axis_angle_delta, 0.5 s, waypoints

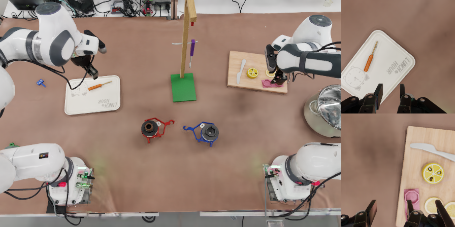R 428 -469 174, -1 0 -100, 100 -3 -1, 50. L 393 378 265, 0 0 -100, -70 -71 0, 28. Camera -92 24 1045, 36 1 -93, 0 -100 -1

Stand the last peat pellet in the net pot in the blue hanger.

right position: 4.0 -9.4 -3.8; rotation: 0.15 -0.37 0.92 2.7; gripper: 5.0
left position: 0.0 0.0 0.0; gripper: 2.8
